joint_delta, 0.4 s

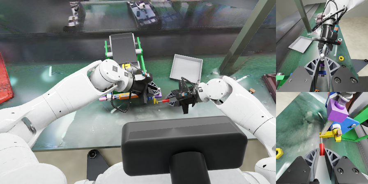R joints -70 -45 49 -83 -6 -8 50, 427 -122 64, 22 67 -71, 93 8 37, 12. L joints 39 -51 -18 -95 -32 25 -36, 414 -54 177, 12 -75 -65, -99 -8 -9, 16. Camera 11 48 872, 50 -3 -87, -5 -100 0

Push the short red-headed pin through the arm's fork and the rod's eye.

R501494498496498511499488 L500500500500500500500484
